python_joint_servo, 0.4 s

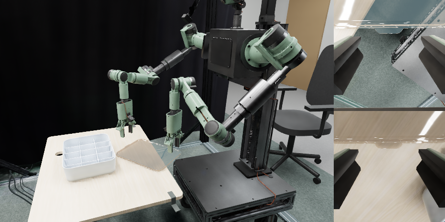R joints 154 -91 -109 -49 28 105 -96, 622 -129 85, 0 0 -100, 78 63 0, 56. L joints 45 95 -34 -97 -42 111 -36, 421 116 87, 0 0 -100, -77 -63 0, 55. Torso joints 505. Base. Camera 779 1123 677, -29 -89 -34, -95 30 0
right.servo_j([2.687, -1.594, -1.908, -0.851, 0.485, 1.830, -1.669])
right.gripper.move(0.056)
left.servo_j([0.781, 1.652, -0.592, -1.690, -0.726, 1.932, -0.629])
left.gripper.move(0.055)
torso.move(0.505)
base.move(0.000, 0.000, 0.000)

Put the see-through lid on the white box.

right.servo_j([2.689, -1.595, -1.909, -0.800, 0.485, 1.789, -1.701])
right.gripper.move(0.058)
left.servo_j([0.803, 1.641, -0.577, -1.684, -0.707, 1.899, -0.621])
left.gripper.move(0.058)
